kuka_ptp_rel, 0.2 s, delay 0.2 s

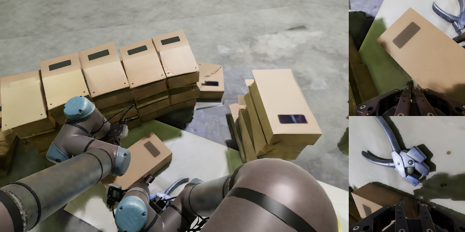R joints 127 -87 157 -185 -110 -7, 257 25 37, 53 -3 -85, -53 76 -37, 30. L joints 60 -87 134 -145 -100 -103, 412 88 53, 3 -20 -98, -96 27 -9, 1. Camera -46 -39 871, 57 -12 -81, -20 -98 0

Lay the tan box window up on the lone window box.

R: PTP_REL {A1 -0.11, A2 0.10, A3 -0.32, A4 0.21, A5 0.05, A6 -0.10}
R: GRIP(29.9)
L: PTP_REL {A1 -0.13, A2 -0.16, A3 0.10, A4 0.09, A5 0.04, A6 -0.14}
L: GRIP(0.3)
